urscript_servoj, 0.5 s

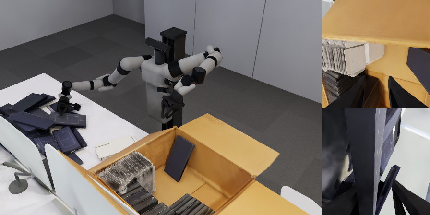R joints -7 39 23 -89 -78 -70 6, 569 -314 68, 68 68 -27, -5 41 91, 37. L joints -47 126 -24 -110 38 -24 -67, 421 412 347, 46 -19 -87, -87 8 -48, 29. Torso joints 437. Base. Camera 1356 1270 1263, -60 -57 -56, -69 73 0
servoj([-0.1286, 0.6860, 0.3939, -1.5520, -1.3666, -1.2255, 0.0985]) # right
rq_move(151) # right
servoj([-0.8277, 2.1927, -0.4187, -1.9199, 0.6595, -0.4248, -1.1728]) # left
rq_move(172) # left
set_torso([0.437])
set_base([0.000, 0.000, 0.0000])

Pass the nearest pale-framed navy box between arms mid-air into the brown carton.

servoj([-0.1181, 0.6870, 0.3787, -1.5794, -1.4897, -1.1748, 0.2581]) # right
rq_move(199) # right
servoj([-0.8578, 2.1594, -0.3942, -1.9039, 0.7079, -0.4390, -1.1653]) # left
rq_move(170) # left
set_base([0.000, 0.000, 0.0002])
